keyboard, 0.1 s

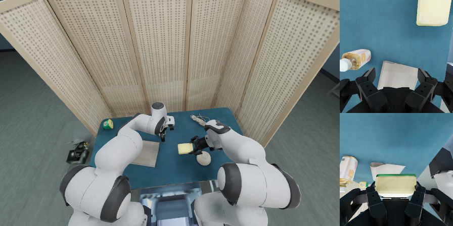R 120 933 432, -78 62 -4, 7 2 -100, 58. L -72 862 503, 3 100 0, 9 0 -100, 85. Camera 1123, -2 77 64, 100 3 0

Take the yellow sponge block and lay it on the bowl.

R> d14 f3 x40 L> a1 w11 x1
